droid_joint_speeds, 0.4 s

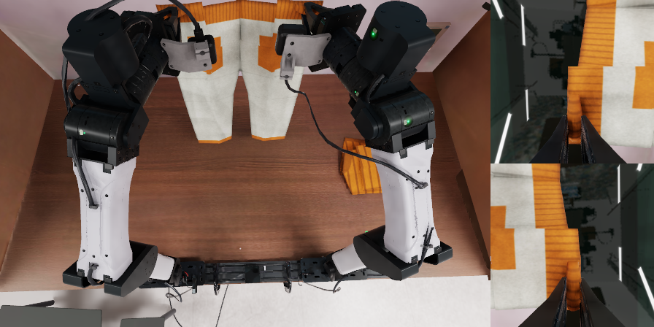R joints 18 97 134 -41 -3 -86, 431 -96 574, 93 36 -8, 11 -4 99, 12. L joints -14 95 133 -43 2 86, 427 139 574, 96 -27 -9, -11 -4 -99, 11. Camera 27 30 901, 36 -2 -93, -3 -100 1

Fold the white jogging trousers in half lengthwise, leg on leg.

[0.00, 0.00, -0.01, 0.01, 0.01, 0.01, 1.00, -0.01, -0.01, -0.03, 0.01, -0.01, 0.00, 1.00]
